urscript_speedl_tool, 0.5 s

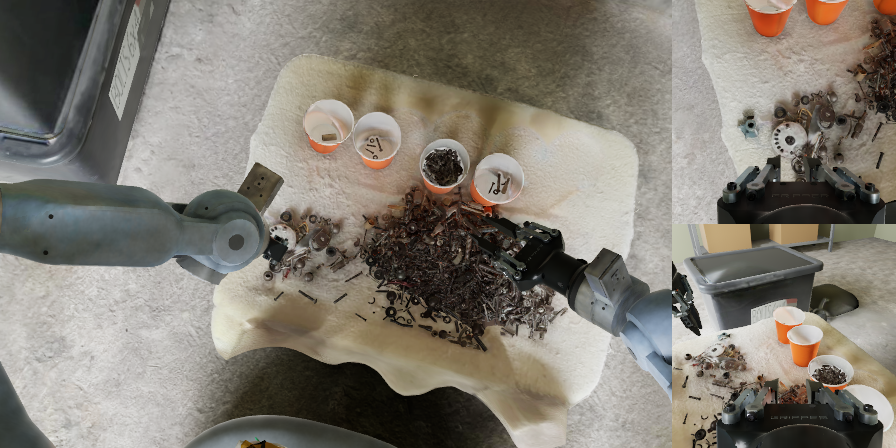R 203 1131 309, -63 54 57, 67 0 74, 30. L -99 1218 313, 11 97 20, 85 1 -52, 25. Camera 1302, 0 96 27, 100 0 0

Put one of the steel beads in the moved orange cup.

speedl(in_tool([0.000, 0.000, 0.000, 0.00, 0.00, 0.00]), a=5) # right
rq_move(182) # right
speedl(in_tool([-0.062, 0.020, 0.043, 0.07, -0.11, -0.07]), a=5) # left
rq_move(192) # left
